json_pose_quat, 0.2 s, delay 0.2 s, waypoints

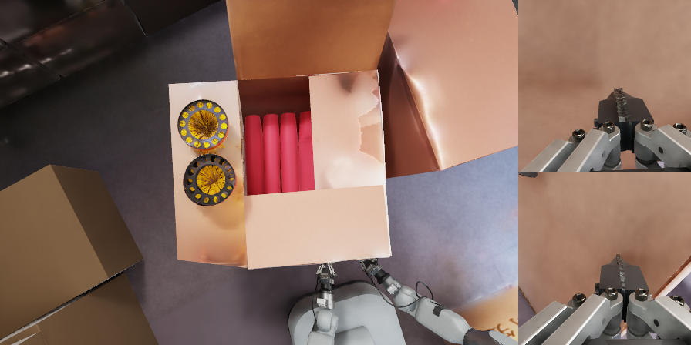R 373 -111 403, 83 42 -36, 53 -78 32, 0. L 388 21 416, 87 -34 -37, -18 -90 41, 0. Camera 723 268 1794, 8 -2 -100, -24 -97 0
{"right": {"position": [0.373, -0.111, 0.403], "rotation": [0.033, -0.758, -0.327, -0.564], "gripper": 0.000}, "left": {"position": [0.388, 0.021, 0.416], "rotation": [0.225, 0.827, 0.033, 0.515], "gripper": 0.000}}

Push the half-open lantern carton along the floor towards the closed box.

{"right": {"position": [0.369, -0.095, 0.399], "rotation": [0.022, -0.767, -0.312, -0.561]}, "left": {"position": [0.393, 0.080, 0.420], "rotation": [0.221, 0.828, 0.032, 0.514]}}
